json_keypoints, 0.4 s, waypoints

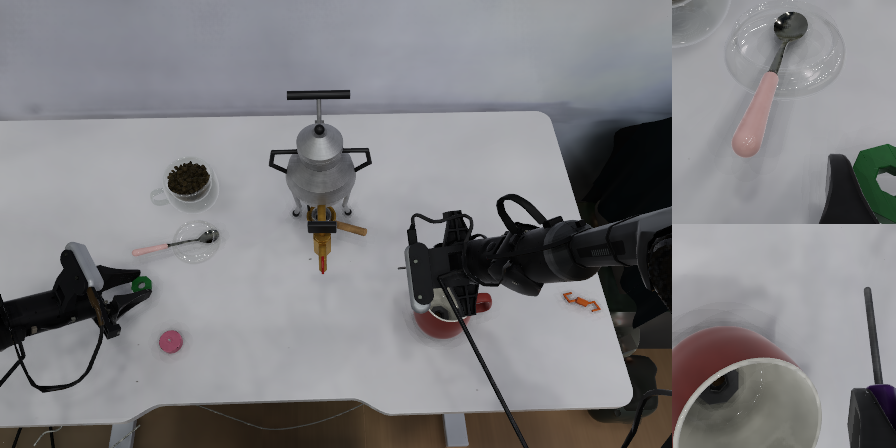R 322 -170 141, 39 22 -89, 90 9 42, 11. L 342 310 49, 47 -72 -52, -83 -56 2, 33. Camera -1 0 850, 49 -2 -87, -4 -100 1
{"right": {"points": [275.1, -196.3, 248.2, 308.1, -171.0, 134.6, 336.3, -168.0, 147.7]}, "left": {"points": [285.4, 395.7, 111.5, 319.7, 295.1, 49.9, 363.9, 324.7, 49.1]}}

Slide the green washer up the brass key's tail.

{"right": {"points": [288.9, -189.2, 225.7, 323.2, -135.5, 123.5, 341.3, -134.8, 131.9]}, "left": {"points": [299.5, 335.6, 134.2, 332.9, 235.9, 75.5, 351.1, 244.2, 75.3]}}
